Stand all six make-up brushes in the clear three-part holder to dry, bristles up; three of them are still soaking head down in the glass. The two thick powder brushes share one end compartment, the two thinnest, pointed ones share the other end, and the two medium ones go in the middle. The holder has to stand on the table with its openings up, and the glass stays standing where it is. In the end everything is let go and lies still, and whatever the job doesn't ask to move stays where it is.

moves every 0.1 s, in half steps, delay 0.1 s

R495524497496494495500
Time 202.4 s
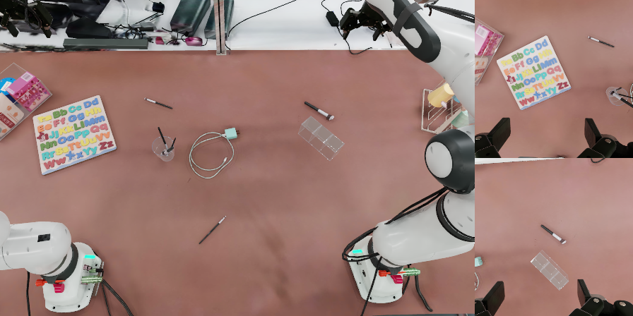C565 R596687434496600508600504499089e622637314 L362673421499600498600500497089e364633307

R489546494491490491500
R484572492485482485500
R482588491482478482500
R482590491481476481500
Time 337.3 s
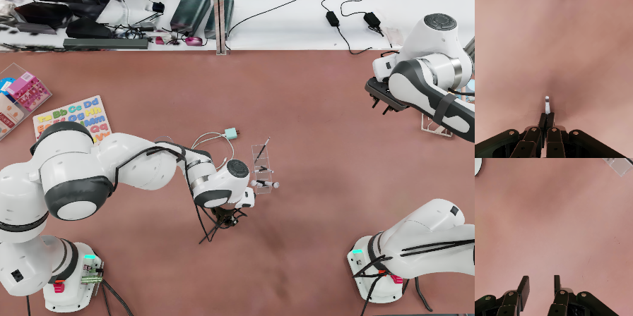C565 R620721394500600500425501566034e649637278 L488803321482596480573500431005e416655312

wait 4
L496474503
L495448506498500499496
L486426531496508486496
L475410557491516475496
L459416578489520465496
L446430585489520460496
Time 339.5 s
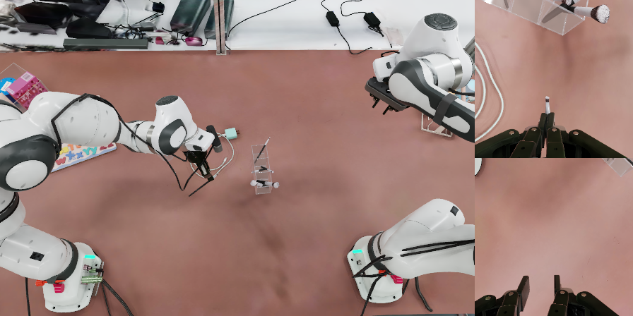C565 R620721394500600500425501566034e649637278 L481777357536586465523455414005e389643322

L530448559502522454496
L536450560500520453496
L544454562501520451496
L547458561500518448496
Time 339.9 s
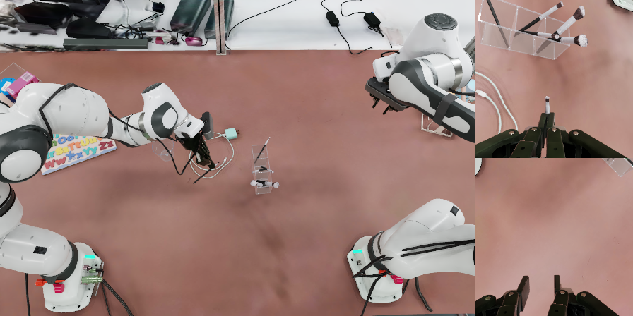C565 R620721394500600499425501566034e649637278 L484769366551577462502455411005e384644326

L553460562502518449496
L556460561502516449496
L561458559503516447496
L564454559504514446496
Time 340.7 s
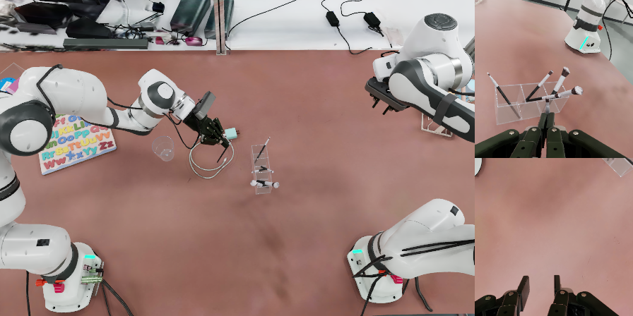C565 R620721394500600499425501566034e649637278 L500757381575549456466472410005e379656342

L568462538504504459496
L571462537503504461496
L571460537504502459496
L564460534503502463496
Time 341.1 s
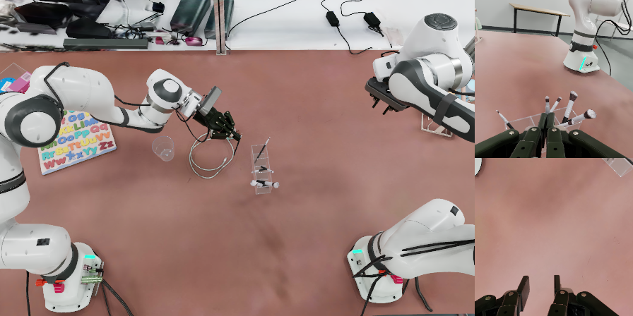C565 R620721394500600499425501566034e649637278 L509753384581537455459482411005e379664348

L561468534503500465496
L557478533503500468496
L554484531502500470496
L550486526501500473496
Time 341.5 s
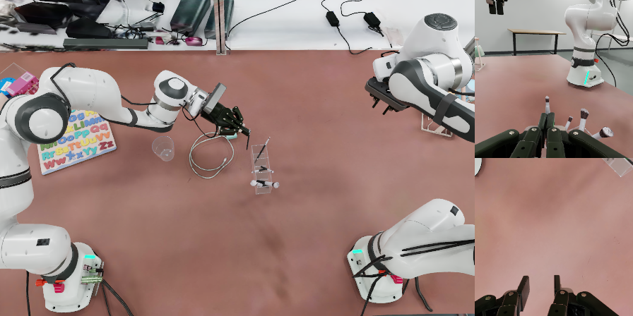C565 R620721394500600499425501566034e649637278 L517750387586525455455493411005e380672353

L537496524500498479496
L526502520499498486496
L516506517497498489496
L510506515497498492496
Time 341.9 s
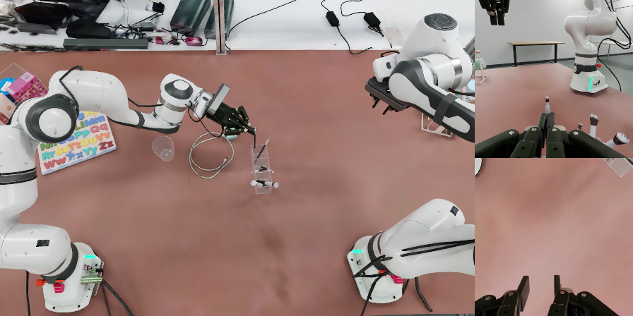C565 R620721394500600499425501566034e649637278 L521752388587519454454497411005e382678356

L509506514497498494496
L509506514497498494496
L507504513
L507500513
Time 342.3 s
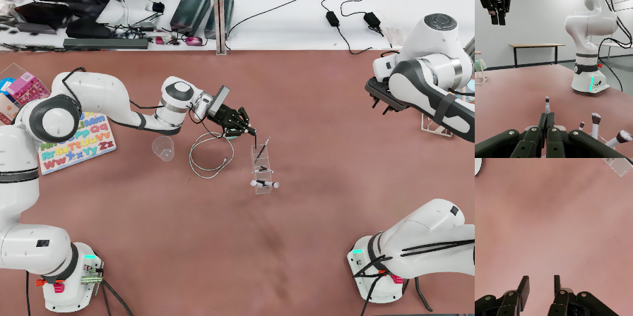C565 R620721394500600499425501566034e649637278 L522754389587518454454498411005e382680357

L507496513
L505494512
L505492512
L504492509
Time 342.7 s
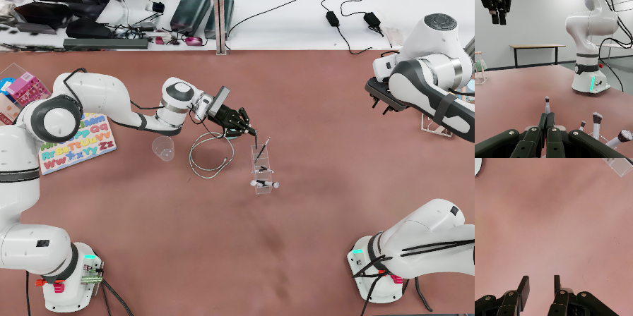C565 R620721394500600499425501566034e649637278 L522754389587517455454498411005e382681357

L504494509
L503496506
L503498504
hold
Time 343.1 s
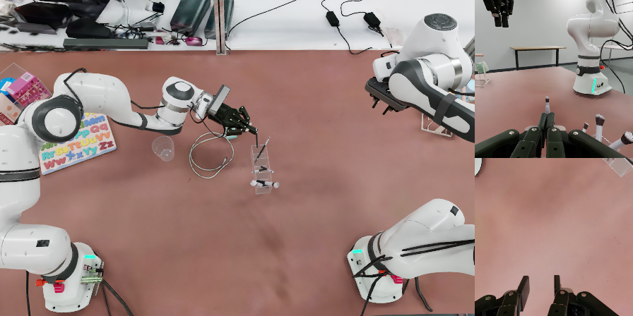C565 R620721394500600499425501566034e649637278 L523753390588516455455498411005e382682358

hold
L496498498
L496498498
L495498497
L494500499
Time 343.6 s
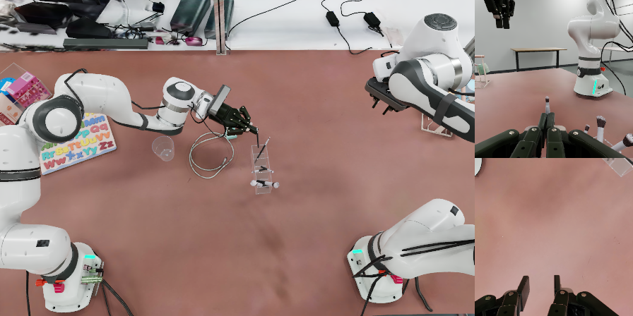C565 R620721394500600499425501566034e649637278 L523753390588515455455498411005e382683358

L494500499
L495502497
L496502495
L497502494
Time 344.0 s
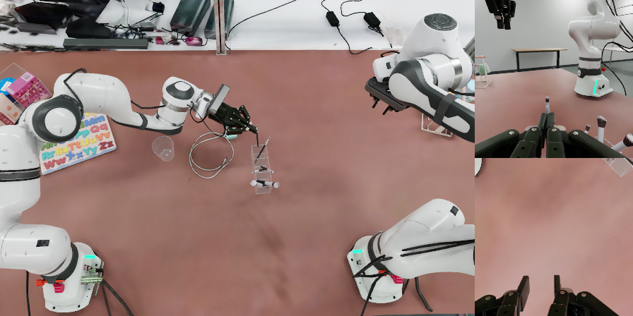C565 R620721394500600499425501566034e649637278 L523753391588515455455498411005e382683358

L498502495
L498502495
L497502496
hold
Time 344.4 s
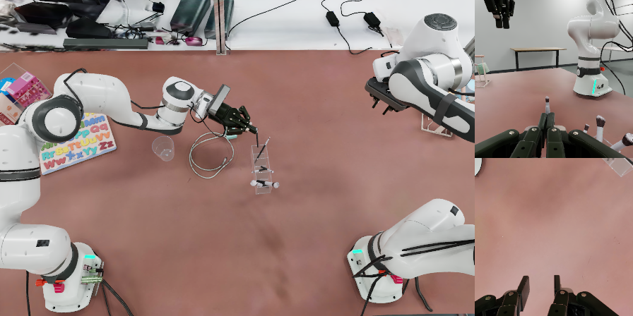C565 R620721394500600499425501566034e649637278 L523753390588515455455498411005e382683358

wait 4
L498520499
L497542501
L496568503501500503496
L499584506
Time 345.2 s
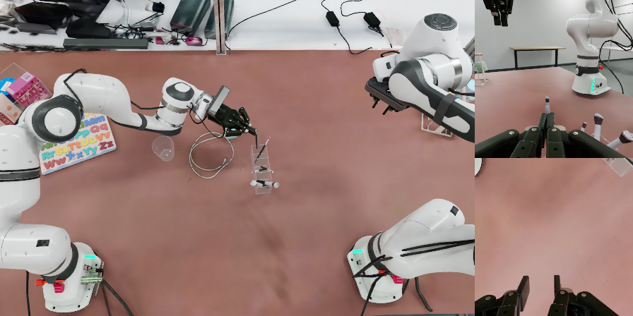C565 R620721394500600499425501566034e649637278 L521756390587516454454497411005e382684358

L503576508
L509570509
L514562512505498498496
L517554516506498497496
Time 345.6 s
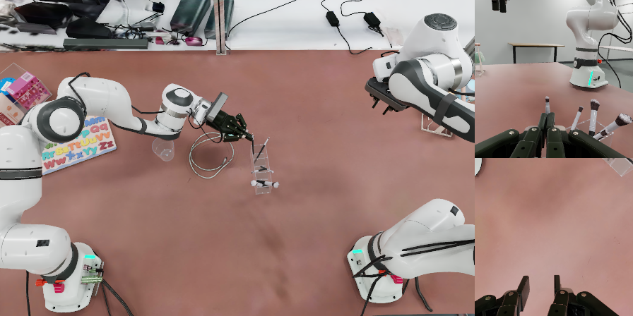C565 R620721394500600499425501566034e649637278 L519765389587516454454493411005e382688360

L517552516508498497496
L518548514508498497496
L518544514508498497496
L518538514508498497496
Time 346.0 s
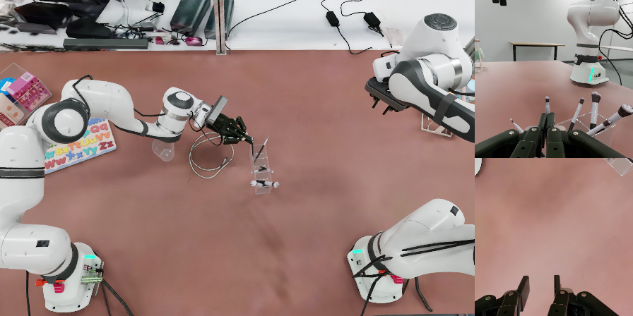C565 R620721394500600499425501566034e649637278 L520769389587516454454493411005e382691360

L518538514508498497496
L516538513508498497496
L516538513508498497496
L516536513508498497496
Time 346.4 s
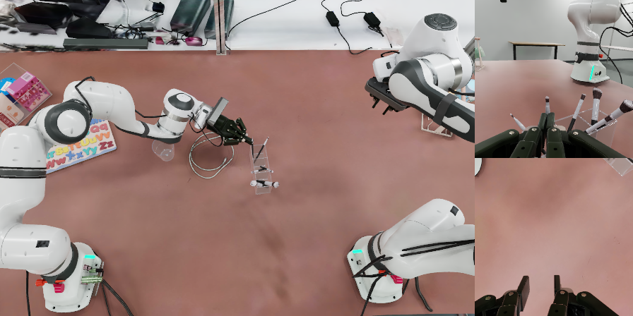C565 R620721394500600499425501566034e649637278 L520772389587516454454493411005e383692361

L516536513508498497496
L516532513508498497496
L516528513508498497496
L515524510508498497496
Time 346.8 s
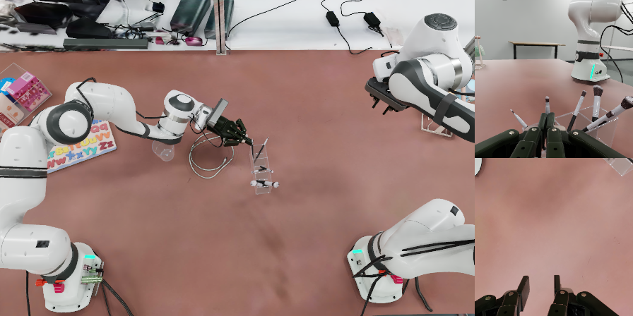C565 R620721394500600499425501566034e649637278 L520773389587516454455493411005e383694361

L515524510508498497496
L513520509508498497496
L511514508
L508506506
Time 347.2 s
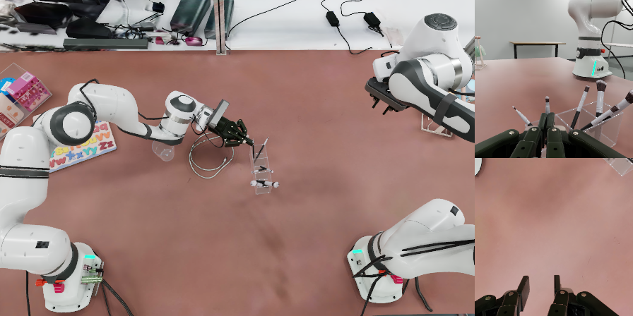C565 R620721394500600499425501566034e649637278 L521776390587517455455497411005e385695361

L503500504
hold
hold
hold
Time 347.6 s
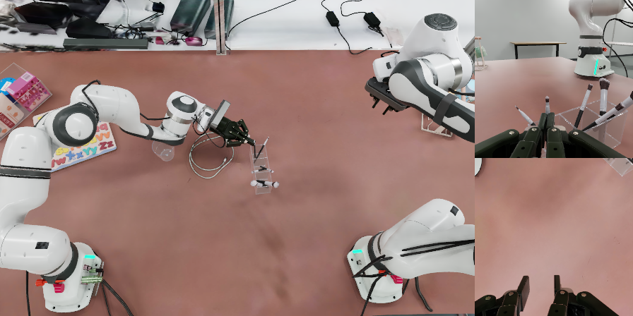C565 R620721394500600499425501566034e649637278 L522776391588517455455497411005e386696361

hold
hold
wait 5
L496498498
L497498496
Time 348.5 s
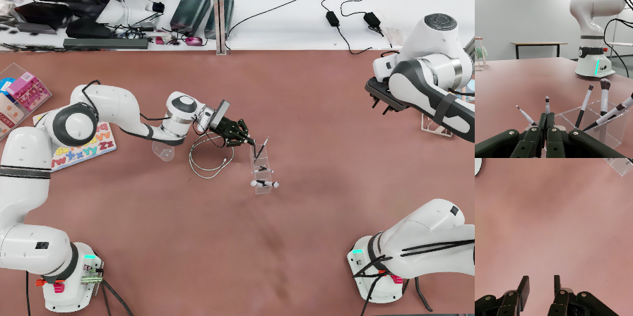C565 R620721394500600499425501566034e649637278 L522776391588517456455497411005e385696361

L497498496499502502531
L497498496499502502531
L497498496499502502531
L499498497500502500517
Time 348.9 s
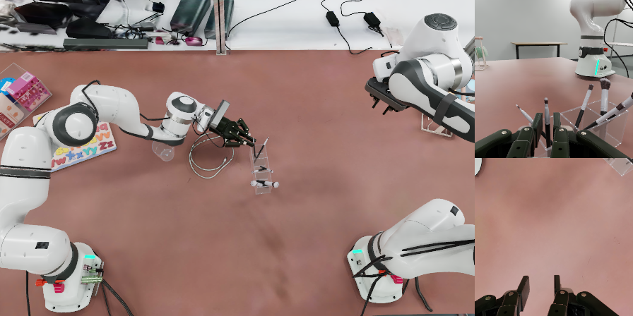C565 R620721394500600499425501566034e649637278 L522777391588517456455497411032e385696361

L493492501
L488488505
L474480511
L462470516
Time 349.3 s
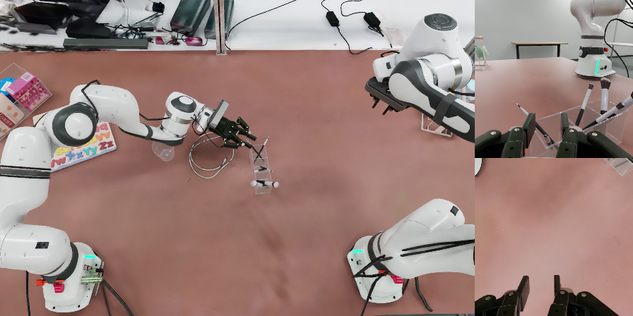C565 R620721394500600499425501566034e649637278 L521777392588517456456497410036e384696361

L443454522
L429440524
L418426527
L412418526498506504500
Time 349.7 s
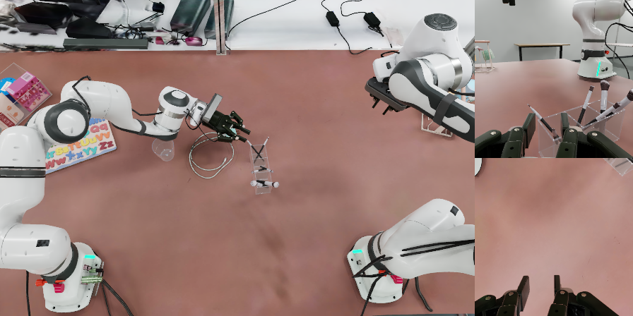C565 R620721394500600499425501566034e649637278 L513770398589516457457499410036e379691361

L425428517498506504500
L439440509497506505500
L464462495495506504500
L485480485495506504500
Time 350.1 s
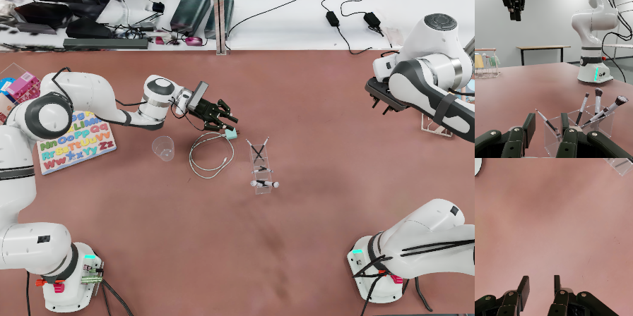C565 R620721394500600499425501566034e649637278 L503762403589516458458500409036e373685360

L498490483495506504500
L501492485495506504500
L501492489495506504500
L502490492496506503500
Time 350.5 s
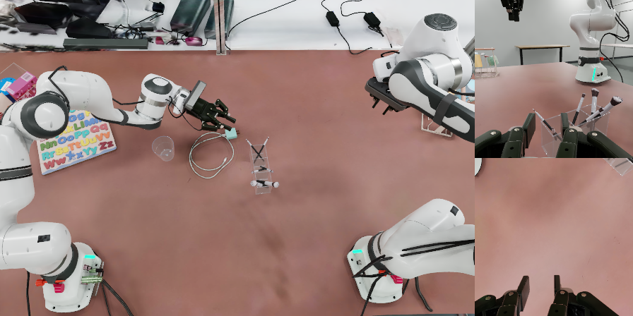C565 R620721394500600500425501566034e649637278 L502761401589516457457498410036e372683360

L501490494496506503500
L502492496
L502496501
L503498504
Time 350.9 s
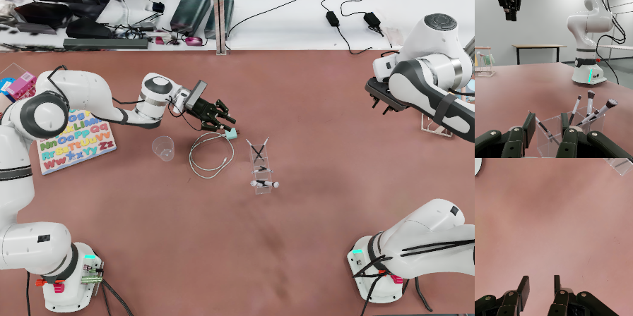C565 R620721394500600500425501566034e649637278 L502760400588517455455496411036e372683360

L503502504
L503502504
L504504502
L502504501
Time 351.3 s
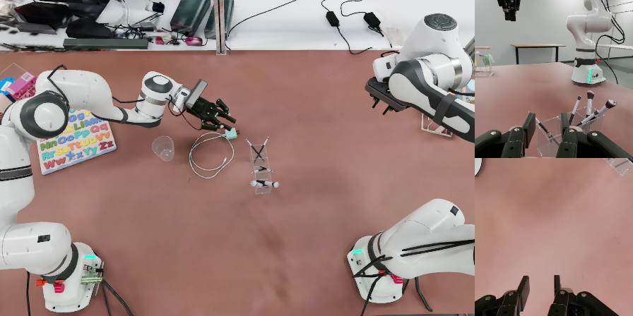C565 R620721394500600500425501566034e649637278 L502760401587517455455496411036e372683360

L501504503
L501504503
L501504503
L501504503
L501504503
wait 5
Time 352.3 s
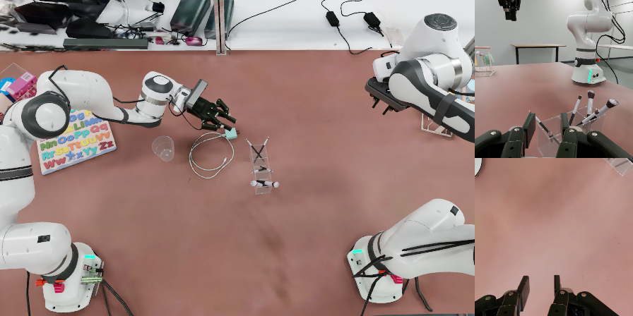C565 R620721394500600500425501566034e649637278 L502760401588517455455496411036e372683360

hold
hold
hold
hold
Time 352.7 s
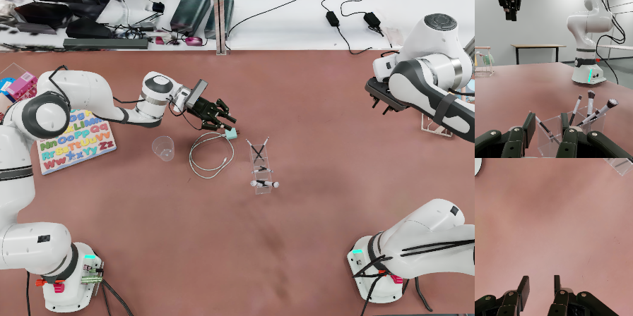C565 R620721394500600500425501566034e649637278 L502760401588517455455496411036e372683360

hold
hold
hold
hold
